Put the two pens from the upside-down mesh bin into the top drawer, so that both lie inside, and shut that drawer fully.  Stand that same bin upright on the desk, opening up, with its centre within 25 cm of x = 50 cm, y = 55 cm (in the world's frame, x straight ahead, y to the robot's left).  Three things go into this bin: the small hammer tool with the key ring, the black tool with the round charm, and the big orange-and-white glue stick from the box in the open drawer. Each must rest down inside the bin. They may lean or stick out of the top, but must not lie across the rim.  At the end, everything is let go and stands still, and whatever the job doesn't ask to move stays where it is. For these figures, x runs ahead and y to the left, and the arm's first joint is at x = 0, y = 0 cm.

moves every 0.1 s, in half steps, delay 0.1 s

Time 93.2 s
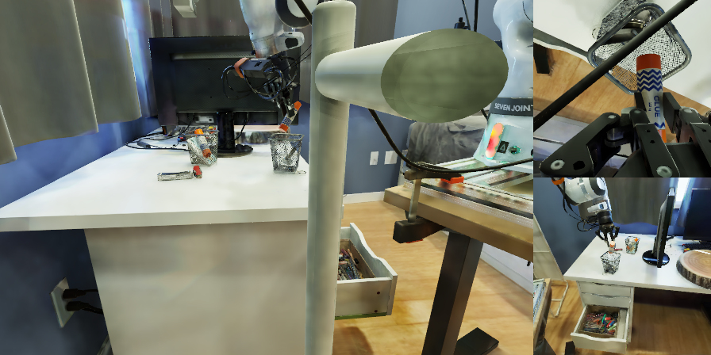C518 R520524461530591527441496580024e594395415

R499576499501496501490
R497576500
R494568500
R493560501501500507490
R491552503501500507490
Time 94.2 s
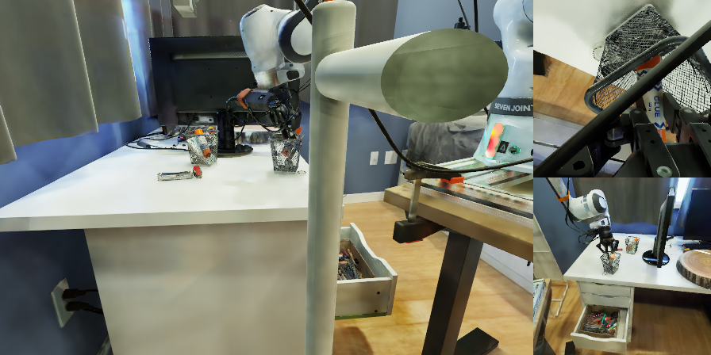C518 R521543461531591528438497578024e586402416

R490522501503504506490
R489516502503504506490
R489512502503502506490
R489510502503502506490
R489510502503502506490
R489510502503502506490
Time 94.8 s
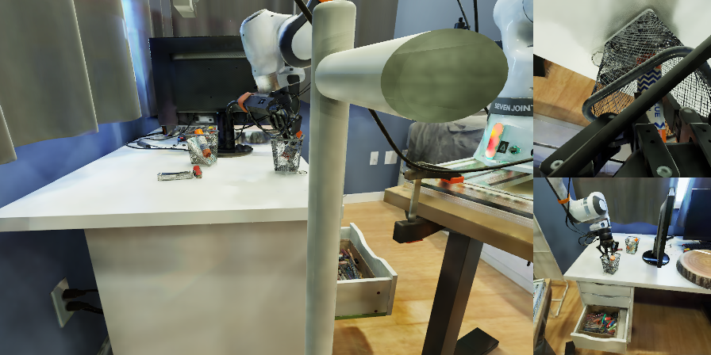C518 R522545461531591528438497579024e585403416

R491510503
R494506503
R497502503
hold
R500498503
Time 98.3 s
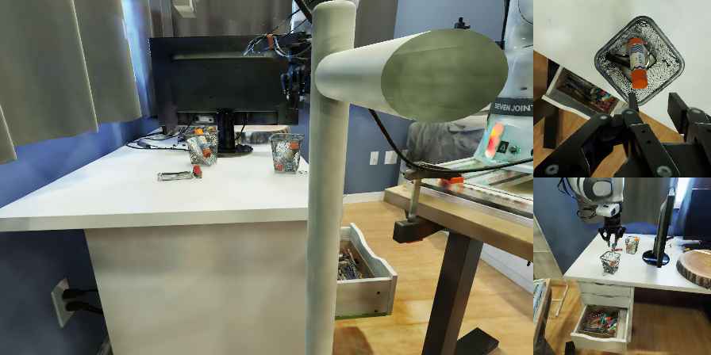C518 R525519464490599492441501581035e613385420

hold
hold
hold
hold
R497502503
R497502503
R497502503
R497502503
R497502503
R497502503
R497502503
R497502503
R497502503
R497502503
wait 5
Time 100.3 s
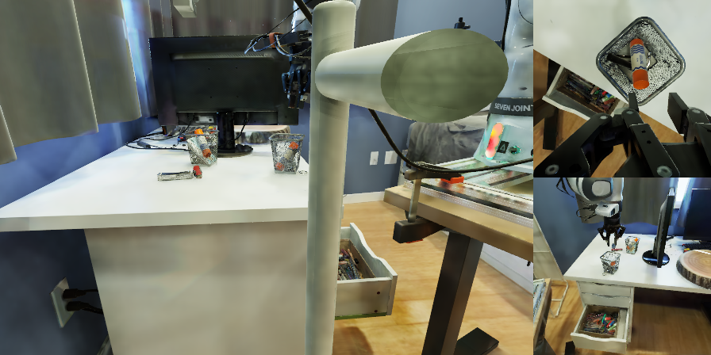C518 R525519464489599491441501581035e614385420

done
